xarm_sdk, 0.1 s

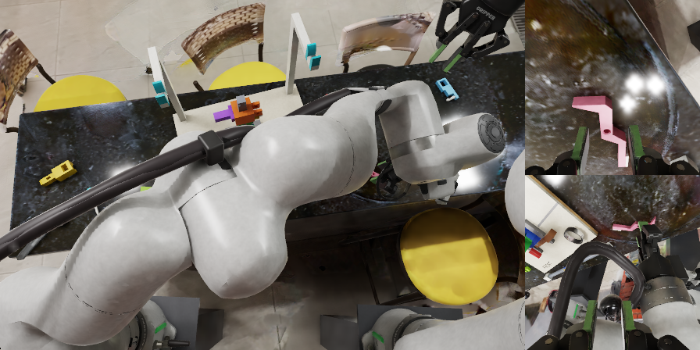R 520 -313 322, -35 39 -85, -46 -86 -20, 21. L 389 -269 34, 12 25 -96, -89 46 1, 35. Camera 75 5 917, 32 2 -95, 4 -100 -1
right.set_servo_cartesian([520.3, -312.5, 322.1, -166.7, 29.1, -21.7])
right.set_gripper_position(209)
left.set_servo_cartesian([388.7, -269.1, 34.4, 179.4, 16.2, -117.5])
left.set_gripper_position(344)

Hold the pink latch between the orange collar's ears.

right.set_servo_cartesian([520.3, -312.5, 322.1, -166.6, 29.1, -21.7])
right.set_gripper_position(211)
left.set_servo_cartesian([390.5, -270.5, 20.6, 180.2, 15.0, -117.3])
left.set_gripper_position(347)
